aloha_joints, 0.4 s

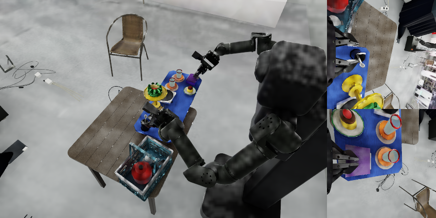R joints -38 -74 54 -89 -98 42 -22, 480 -470 197, 50 -4 -87, -7 -100 1, 8. L joints -34 30 -34 -96 90 44 55, 593 135 269, 70 -14 -70, 2 -98 21, 39. Camera 228 750 1192, 26 -60 -75, -92 -39 0
[-0.590, 0.518, -0.586, -1.669, 1.564, 0.770, 0.962, 0.37, -0.664, -1.297, 0.944, -1.555, -1.706, 0.733, -0.379, 0.08]

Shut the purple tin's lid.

[-0.590, 0.518, -0.586, -1.670, 1.565, 0.770, 0.963, 0.36, -0.652, -1.281, 0.953, -1.540, -1.688, 0.713, -0.367, 0.07]
